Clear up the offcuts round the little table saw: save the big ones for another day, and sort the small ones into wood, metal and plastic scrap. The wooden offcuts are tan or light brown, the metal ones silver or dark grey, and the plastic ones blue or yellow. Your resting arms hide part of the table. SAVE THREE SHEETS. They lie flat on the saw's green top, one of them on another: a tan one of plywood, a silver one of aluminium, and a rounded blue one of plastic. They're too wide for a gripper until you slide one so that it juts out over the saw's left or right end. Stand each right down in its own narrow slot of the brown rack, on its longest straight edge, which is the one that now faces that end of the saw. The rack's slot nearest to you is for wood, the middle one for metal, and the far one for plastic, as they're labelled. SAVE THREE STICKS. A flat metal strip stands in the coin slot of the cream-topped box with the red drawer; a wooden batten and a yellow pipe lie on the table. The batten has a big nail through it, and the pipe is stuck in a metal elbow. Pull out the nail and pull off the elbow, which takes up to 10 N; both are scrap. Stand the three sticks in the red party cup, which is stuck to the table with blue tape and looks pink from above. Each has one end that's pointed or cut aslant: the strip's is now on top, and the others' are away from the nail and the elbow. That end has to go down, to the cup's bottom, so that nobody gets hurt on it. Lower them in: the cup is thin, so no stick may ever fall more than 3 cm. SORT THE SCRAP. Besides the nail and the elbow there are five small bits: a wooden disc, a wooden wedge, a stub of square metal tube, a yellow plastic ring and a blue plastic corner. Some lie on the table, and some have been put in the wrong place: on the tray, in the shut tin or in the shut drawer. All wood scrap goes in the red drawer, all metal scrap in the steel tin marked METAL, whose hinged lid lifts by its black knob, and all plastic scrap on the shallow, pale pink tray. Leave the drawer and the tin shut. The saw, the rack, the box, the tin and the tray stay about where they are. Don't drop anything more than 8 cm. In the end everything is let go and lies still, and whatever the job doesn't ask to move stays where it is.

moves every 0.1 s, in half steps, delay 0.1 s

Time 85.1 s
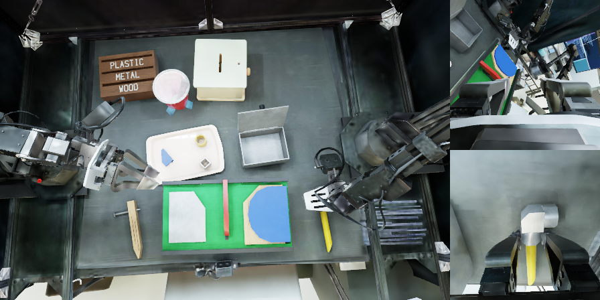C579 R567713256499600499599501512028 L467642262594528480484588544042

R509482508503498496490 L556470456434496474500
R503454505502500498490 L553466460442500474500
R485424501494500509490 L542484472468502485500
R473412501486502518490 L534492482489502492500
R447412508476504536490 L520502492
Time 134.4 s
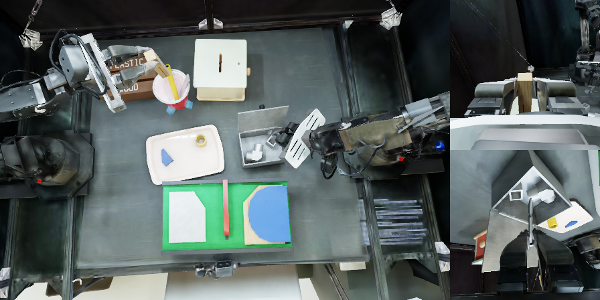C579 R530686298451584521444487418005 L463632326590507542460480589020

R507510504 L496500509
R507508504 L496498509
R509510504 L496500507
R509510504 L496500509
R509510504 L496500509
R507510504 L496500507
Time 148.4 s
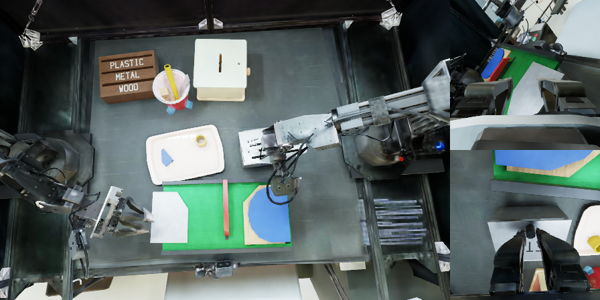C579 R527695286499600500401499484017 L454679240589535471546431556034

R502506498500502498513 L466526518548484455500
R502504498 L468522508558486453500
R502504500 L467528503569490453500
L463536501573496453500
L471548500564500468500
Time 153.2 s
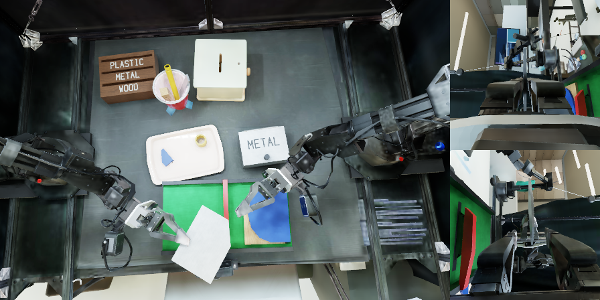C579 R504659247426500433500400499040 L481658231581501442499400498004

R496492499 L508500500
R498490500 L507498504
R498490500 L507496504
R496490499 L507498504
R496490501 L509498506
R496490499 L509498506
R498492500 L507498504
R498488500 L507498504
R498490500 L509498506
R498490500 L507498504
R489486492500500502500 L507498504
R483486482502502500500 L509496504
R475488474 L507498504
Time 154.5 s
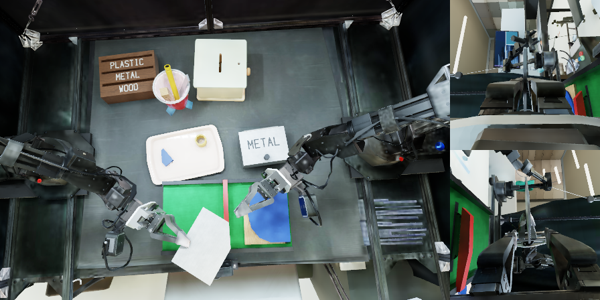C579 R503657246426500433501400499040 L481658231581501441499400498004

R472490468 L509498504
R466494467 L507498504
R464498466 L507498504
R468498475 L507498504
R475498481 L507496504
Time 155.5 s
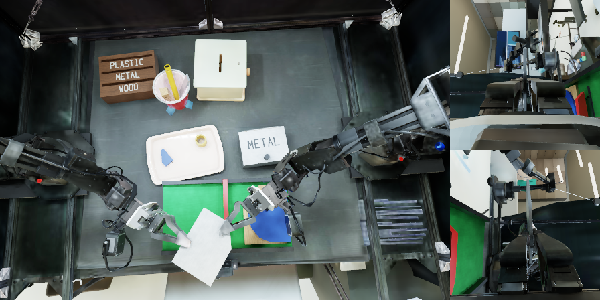C579 R495657237425502434499400498004 L481658231581500441499400498004

R496490501 L505502505
R496490501 L505504505
R496490501 L507502505498498502526
R498492500 L505500505498498502526
R496492501 L505502505498498502518
R496490501 L505502505
R496490501 L505502505
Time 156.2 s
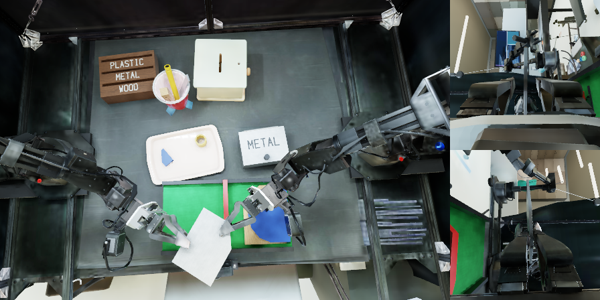C579 R495657237425502433499400498004 L481658231581500441499400499029

R496488501 L505504503
R496490501 L504504503
R505492513500502502496 L479508522499500504500
R513496527500504502496 L454514538
R511490567497522505496 L446510544
R504478603494538511496 L449510539
R497470636493556513496 L467508524
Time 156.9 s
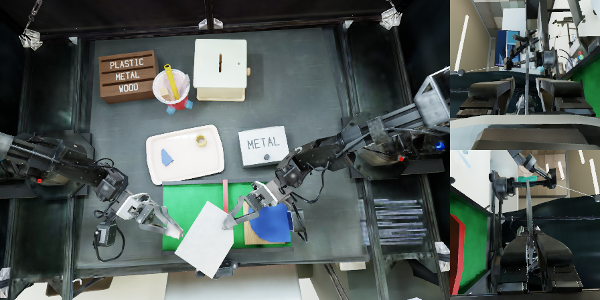C579 R497658243421501438500400497004 L475658236581500441499400499029

R494468652493564515496 L485508513
R495468658495568513496 L494504529499490504511
R494472662495572513496 L500500553500480502511
R494466662498574512497 L501496598502462500506
R494462662500574512496 L500492633502450498500
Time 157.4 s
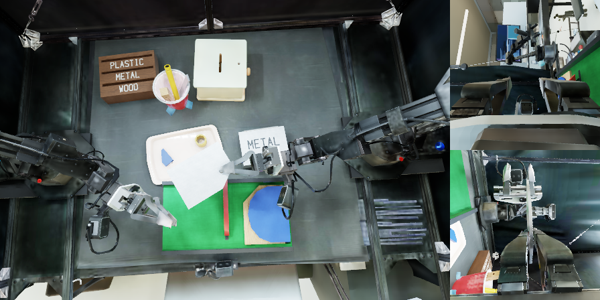C579 R495653274402492482509400496004 L472657243585499447498400498039

R496468664498574508497 L498488651502442498500
R496470662499576506496 L497490655500442500500
R496464662497578504496 L496490652500442502500
R496468660494578501497 L497488655498442500500
R497472658490578500497 L497486655496442501500
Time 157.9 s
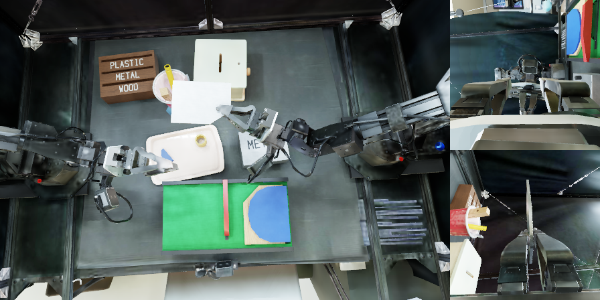C579 R494648308408490537507401490004 L473651275599496487495400494039

R499470655488578500496 L497482655496442501500
R501474637484568499497 L499482655495444503500
R501472616484558501497 L502482653493446503500
R502478582487540504497 L501482655491446502500
R501484555491526502497 L500484653491448504500
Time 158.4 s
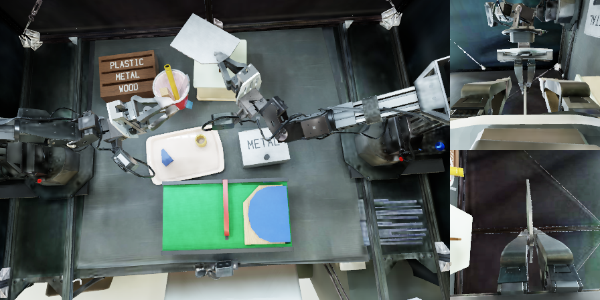C579 R493644338440499580500400499004 L472646312594497533499400495039

R500484529497514504497 L501486637491454504500
R499486514500506502496 L504488621491462502500
R498484508 L513496578494478501500
R499484506 L519500549496490501500
R499484506 L516502520
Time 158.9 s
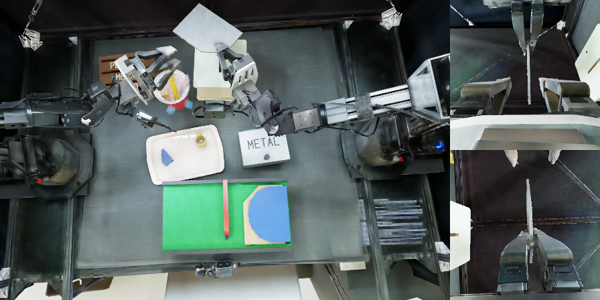C579 R494644341445502584500400502004 L473643334583500555501400499039

R497484505 L511504508
R499482506 L505504505
R498484508 L505504503
R497484505 L505502503
R499484506 L505502503
R499484506 L505502503
R499484506 L504504503
R499484506 L503504505
R497484505 L505502503
R499484506 L503504505
R497484505 L504504503
R497484505 L503504505
R499484506 L516508509
R497484505 L525512515
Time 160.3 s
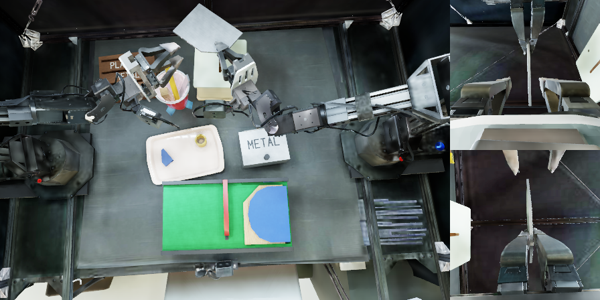C579 R494644341445502584500400502004 L474643335583501555501400499039

R497484505 L536508524498500502500
R497486505 L540504526
R499484506 L541500531
R498484508 L543500531496500499500
R499484506 L535502527
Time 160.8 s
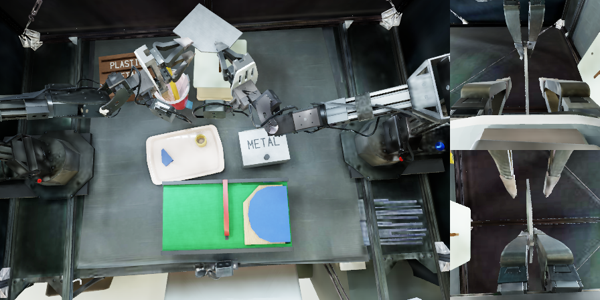C579 R494644341445502584500400502004 L482644340583502555502400501039

R499484506 L528504522
R498484508 L516504513498500500461
R499484506 L509502508498500500461
R499484506 L505502505498500500476
R499486506 L503502505
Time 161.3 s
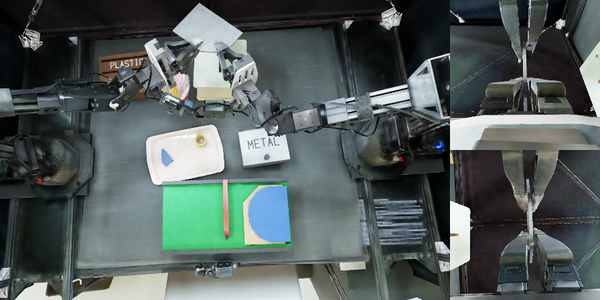C579 R494644341445502584500400502004 L485644342583503555502400502004

R497486505 L503500505
R499486506 L503500505
R499486506 L503498505
R499486506504500503526 L504500503
R497486505504500503526 L503498505
R497486505504500503518 L501500504
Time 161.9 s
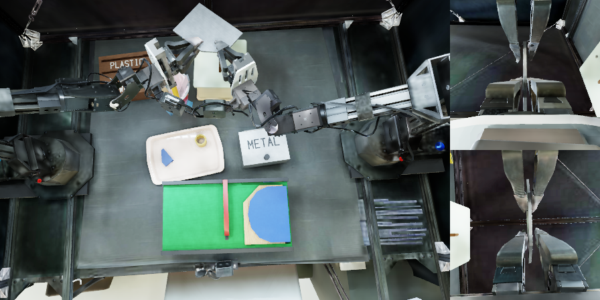C579 R494644341445502584500400502026 L485645342583503555502400503004

R499486506 L501500504
R499486506 L503496505
R499488506 L504496503
R499488506 L503496505
R512488480 L491496496
R528490453502498502500 L479498492498500500497
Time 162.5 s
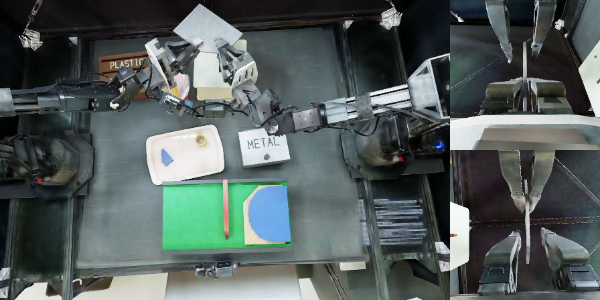C579 R494643341446501584501400501028 L485645342583503555502400503004

R535494440 L452502496479500504497
R533496439 L430506504462500509497
R513506484489494504531 L409508518445496511497
R493518515478490510531 L399508525438492514497
R470528547457482520518 L397518524435486518497
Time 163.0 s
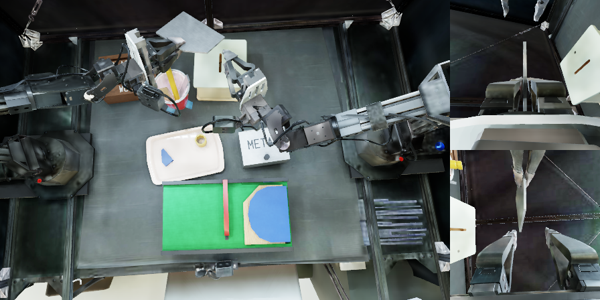C579 R497644333442504581504400507056 L470647343581526552508406534004

R455534560442476527500 L404524521435482520497
R448544565431476527500 L404528520434476523497
R447544563430478525500 L402530519436472526497
R443546560428480524500 L407540518439470531497
R441552560426482522500 L411548517438468532497
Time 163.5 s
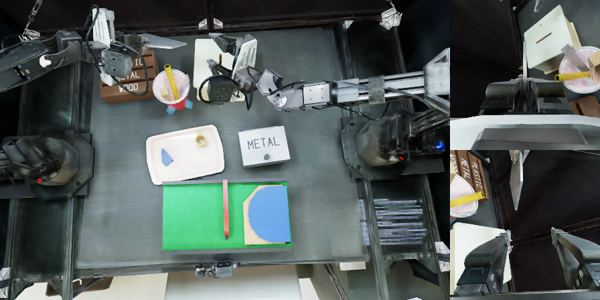C579 R486655346427528563518419557059 L448655347563565543511438578004

R441554558425484518500 L422552515440468535497
R441554558424484513500 L426552514440466535497
R444548556424486511500 L430546514442466535497
R446550556422488511500 L430546514442466537497
R453540552431488509500 L438538514451470533497
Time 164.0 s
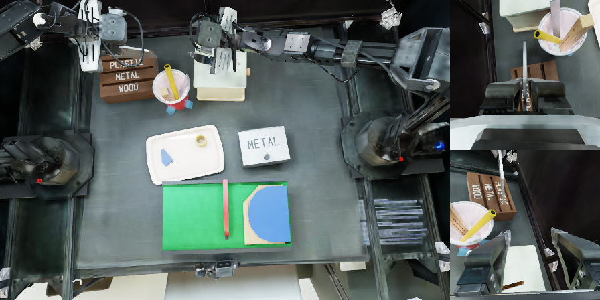C579 R473667359418547532518468593059 L432666349533593518498481598004

R462534547442488505500 L448534514460474529497
R474520529458490504500 L466524518474482519497
R484510519471494502500 L478518518484490511497
R491498506485496501500 L488510518493496505497
R495494503494498501500 L492508521
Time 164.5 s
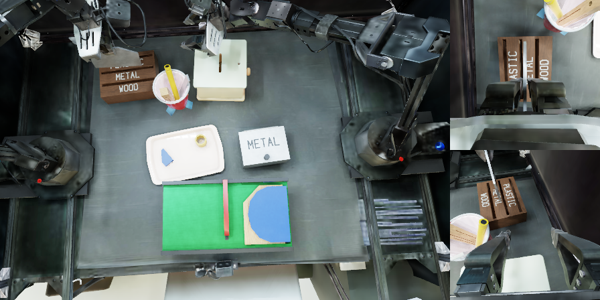C579 R468674366416554511512498599059 L424671351518598503486500599004

R498488500 L495504513
R500486500 L498500508
R500488502 L499500506
R498488502 L501498506
R498488502 L501500504
R500486502 L499498506
R500488502 L499498504
R501488504 L501498504
R500488502 L499500506
R500486502 L499498504
R500488502 L499498504
R501490504 L499498504
R500486502 L499498504
R500488502 L499508504
R500486502 L502520502
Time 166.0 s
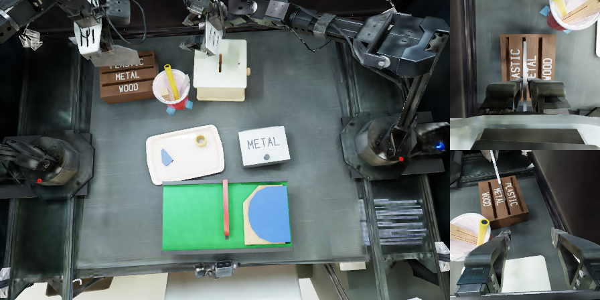C579 R468674366417554511512498599059 L424672353518598502486500599004

R500486502 L502528500
R500488502 L500532498496500499497
R500486502 L501536496
R500488500 L499542496
R500488500 L499544494
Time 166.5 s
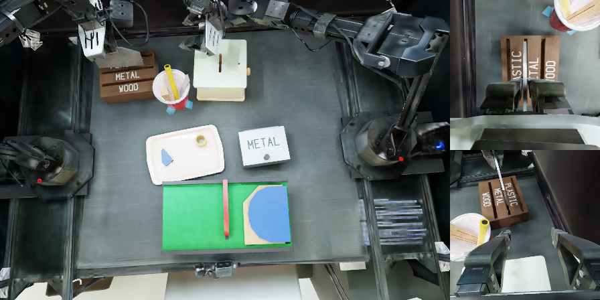C579 R468674366417554511512499599059 L424677354519598503486500599004

R500488502 L499546494
R500488502 L505540495498500498497
R500488502 L507538495499502496497
R500488502 L505528495
R500488502 L500524492499500494497
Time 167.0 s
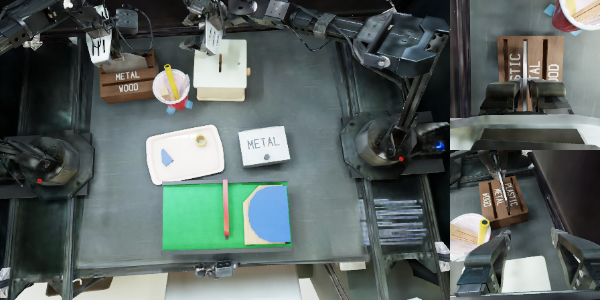C579 R468674366417554511512499599059 L426684354522598503486500599004

R500492502 L493522495500500490497
R500492502 L491520494500500488497
R500490502 L489514494502498490497
R500494500 L489512492502498492497
R500492500 L491510494502500492497
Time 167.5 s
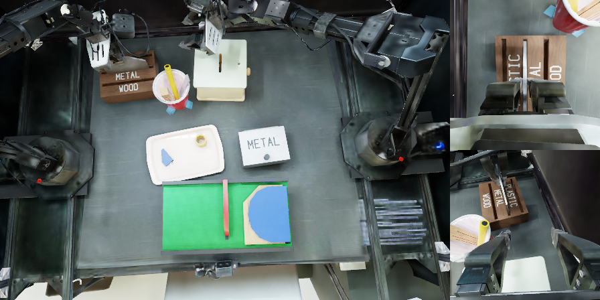C579 R468674366416554511512499599059 L425688354529596504486500599004

R500494500 L493508493
R500494500 L495502493
R500492500 L497500493
R500494500 L495500493
R502496500 L495500495
R500494500 L497498493
R500494500 L497498495
R500494500 L497500493
R502496498 L497500493
R500494500 L497498493
R500494500 L497500493
R502496498 L497500493
R500494500 L497500493
R511494467503490496472 L500516490
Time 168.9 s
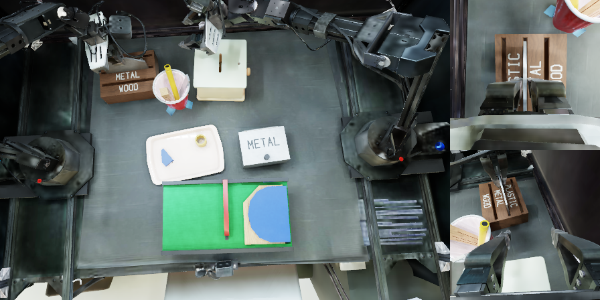C579 R468674366416554511512499599059 L424689354531595504486500599004

R521494435502482492472 L503532486498502500497
R536476393504466489484 L503538486
R544464364509456485500 L500540488
R549474347510450480500 L500528488498502502519
R556496342509446475500 L498518489498502502519
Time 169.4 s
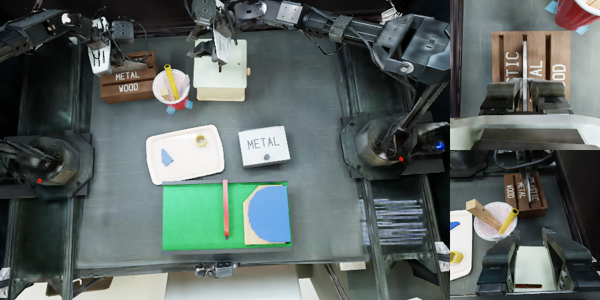C579 R475668347420560495489495599032 L424694354531595505486500599008

R559518338508442469500 L500512488496502501514
R561526341509442467500 L500512488
R559526338513440466500 L500510488
R557520340517440469500 L500510488
R560524343519438467500 L500510488
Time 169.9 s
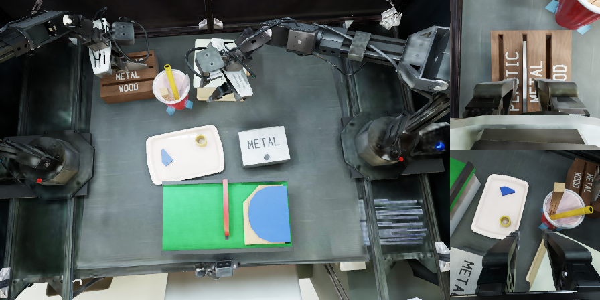C579 R487670314444578471447494585032 L425694353531595505486500599022

R562528343521436466500 L500510488
R564528346523434466500 L500508488
R561526349527432467500 L500508490
R563526349531432467500 L500508490
R563530351535432468500 L498510487
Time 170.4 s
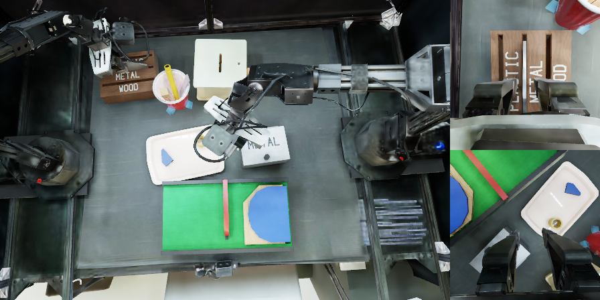C579 R500674281481593469412498548032 L425694353531595504486500599022

R563530351538432473500 L500510488
R562530353540432475500 L500508490
R557532367539438479500 L500508488
R552532382538446483500 L500508490
R537538430527466489500 L500508490
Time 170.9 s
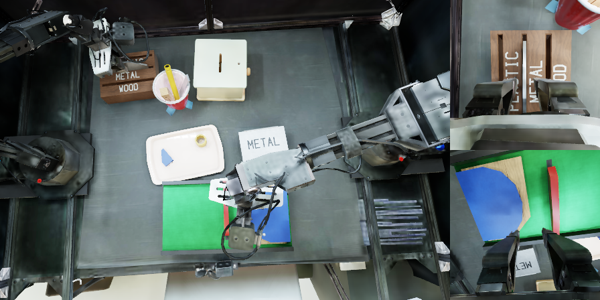C579 R511677253505599491400506507032 L425694353531595504486500599022

R524542470514482493500 L500508490
R509532498507494495500 L500508488
R505526503505498495500 L498510487
R507518504503498495500 L500508490
R508518500 L501504494
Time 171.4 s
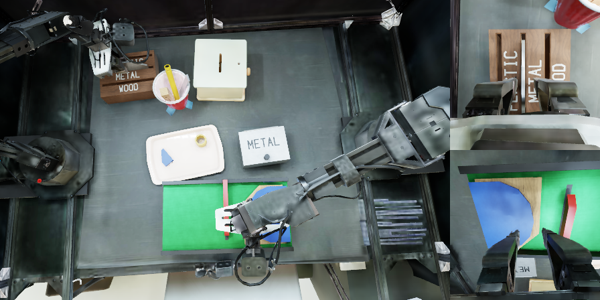C579 R514681247508600500400508497032 L424695353531595504486501599022

R508516502 L501504494
R508518502 L501504494
R508518502 L501504494
R506516501 L501504494
R508518502 L501504494
R506514501 L501504494
R506516501 L501502494
R508516502
R506516499 L503502496
R508518502
R508516502
R506514501 L501502496
R506514501 L501502496
R508518502
R506516499 L503502496
R508514502
R508518502
R506514501
R508514502
R504528503 L493466507504498499500
R503544507503500495500 L483434515507498497500
R503554507 L484404497504492499500
R504556509503500495500 L488392477502482500500
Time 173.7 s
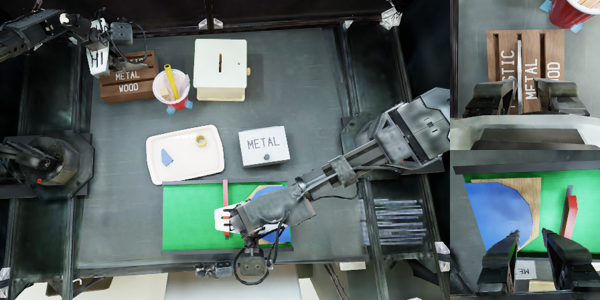C579 R514683247508600500400508497032 L424690351531595503487501599022

R513546505 L501406435499470504500
R524540501 L513420403498464508500
R538528502 L523428386501462506500
R549520502 L521430384503464505500
R559516500501496496500 L518434400506468499500
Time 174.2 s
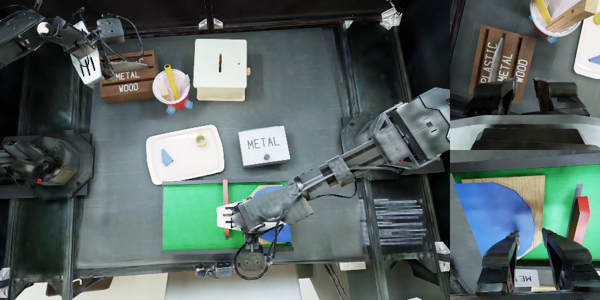C579 R516689248508600500400508499032 L426670331524596510457502590022

R564518498503494495500 L520438412507474495500
R560518496503494495500 L512458441507482495500
R556518497503494495500 L507468465505490495500
R534492495501496496500 L502480488505494497500
R511468496501498496500 L500486502
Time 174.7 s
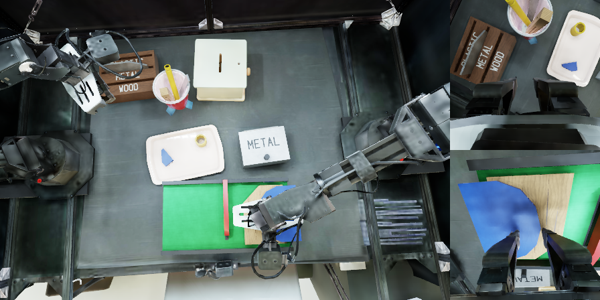C579 R524689248507600500400507498032 L429662317525596515446501584022

R516468493480506508500 L501490506
R522472490460514525500 L501492506
R529482498447524538500 L503492507
R531488506446530544500 L502492509
R535492497447530551500 L503492507
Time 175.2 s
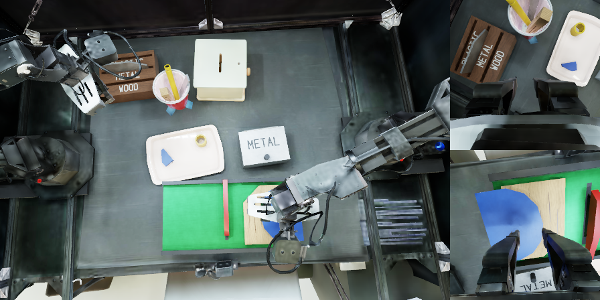C579 R528682247490597477401492508032 L428662317525596516446500584022

R539494487447530553500 L502492509
R539494489453530552500 L502492509
R540496496457532553500 L503492507
R544498507463532552500 L502492509
R545500517467534551500 L501494506
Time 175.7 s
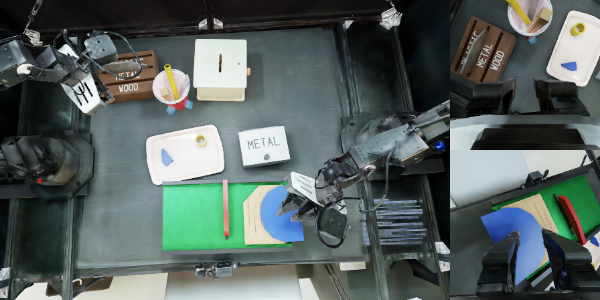C579 R535676246439562451421458545032 L428662317525596516446500584022

R546500513476528546500 L500492508
R544498503485522542500 L502492509
R542508506499520536500 L503492507
R540518512509520536500 L503492507
R537534520528520534500 L503492507
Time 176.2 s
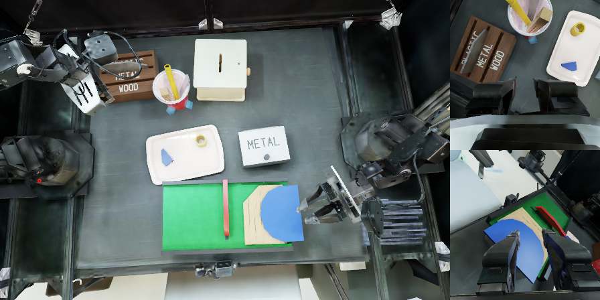C579 R543671246414529458449443565032 L428662317525596516446500584022

R537540520542518535500 L503492507
R535548517556514538500 L502492509
R535550517565512542500 L503492507
R529556516573508541500 L502492509
R524562513580506540500 L502492509
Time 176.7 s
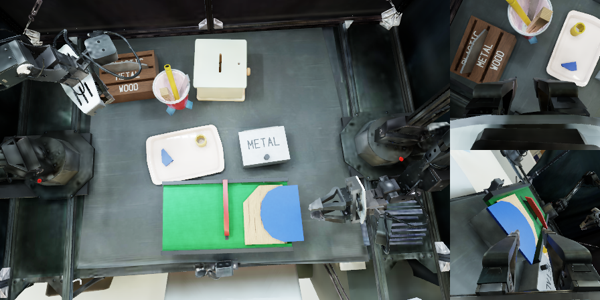C579 R550679249405517475473416547032 L428662317525596516446500584022

R518558510574504537500 L503492507
R515552509568502536500 L502492509
R513540507552500527500 L502492509
R511526506537498520500 L502494509
R509514506522496511500 L503492507
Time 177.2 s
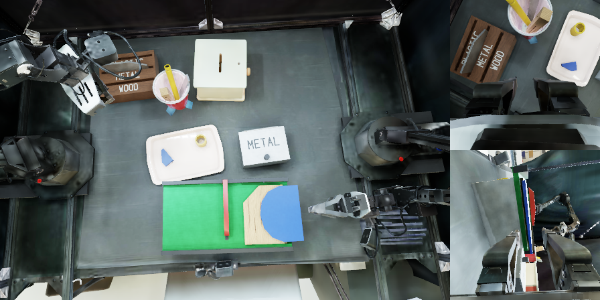C579 R552689250401503484496400506032 L428662317525596516446500584022

R505506507515496505500 L502492509
R503502505509496504500 L503494507
R503502505509496504500 L502492509
R503504507510498502500 L502492509
R503504507508498502500 L502492509
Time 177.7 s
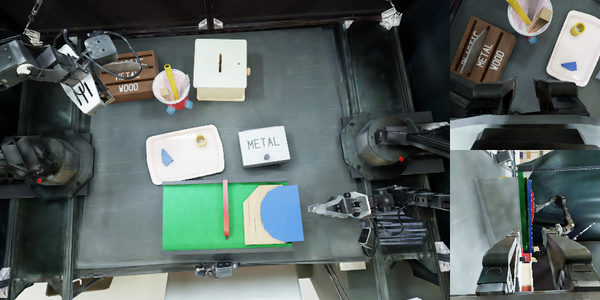C579 R553690250401501484499400501032 L428662317525596516446500584022

R503504507508498502500 L502492509
R503504507508498502500 L502492509
R503502507508498502500 L503492507
R503504507508498502500 L502492509
R503504507508496502500 L503492507
R503504507508496502500 L502492509
R502504509510498502500 L502492509
R489502506508498502500 L509498506509506496518
R474498505508498502500 L514504501514516491518
R458498504506498501500 L531504488526534483510
R453500503506498501500 L543500478535550477500
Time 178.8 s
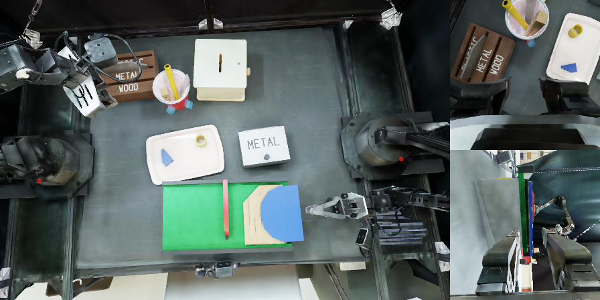C579 R550690249401501484499400501032 L430663317530594519451498587039

R457500500506498501500 L553496470542558472500
R465502499506498501500 L557494471543558470500
R484502501506496501468 L558494467545556470500
R495502503506496501468 L560494467545556470500
R504502503506496499483 L565496462546556473500
